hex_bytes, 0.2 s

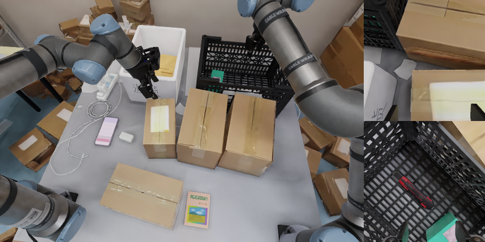R 319 602 714, 1 99 -12, -79 -6 -61, 61. L -102 630 526, 39 92 1, 3 0 -100, 88. Camera 902, 0 86 52, 100 0 0

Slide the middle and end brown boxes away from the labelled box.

8008008008008008004E194F91597C7887EF936000
